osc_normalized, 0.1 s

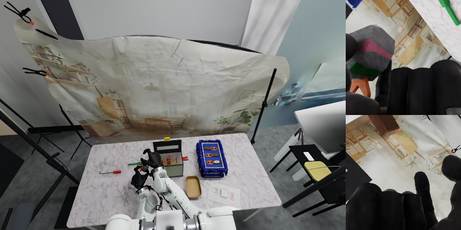R 440 157 393, 30 95 -11, -95 30 0, 28, tips -17 -137 197, -5 -169 191, -30 -137 94, -13 -136 82, 2 -128 80. L 426 176 229, 84 -52 -17, 52 85 -2, 41, tips -39 139 190, -29 184 186, -29 139 86, -18 136 76, 1 131 70. Camera -122 -17 1337, 70 -4 -71, -8 -100 -2

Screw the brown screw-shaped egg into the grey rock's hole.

[0.000, 0.000, 0.000, 0.000, 0.000, 0.000, 0.29, 0.000, 0.000, 0.000, 0.000, 0.000, 0.000, 0.000, 0.000, 0.000, 0.000, 0.000, 0.000, 0.000, 0.000, 0.000, 0.040, 0.044, -0.073, 0.100, 0.046, -0.145, 0.55, 0.000, 0.000, 0.000, 0.000, 0.000, 0.000, 0.000, 0.000, 0.000, 0.000, 0.000, 0.000, 0.000, 0.000, 0.000]
